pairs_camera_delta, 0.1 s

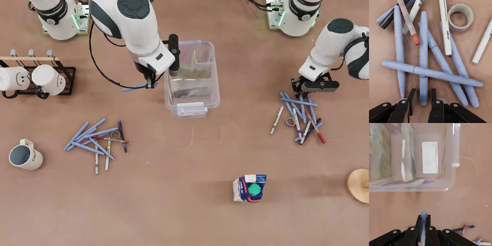R -107 -137 932, 2 34 94, 6 94 -34, 8. L 483 -117 1150, 1 52 86, -100 -2 2, 26. Camera 1059, -2 -35 -94

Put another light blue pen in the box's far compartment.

R: rotation rx=+0.0 ry=+0.0 rz=+0.1 grip=-8 | L: grip=-2
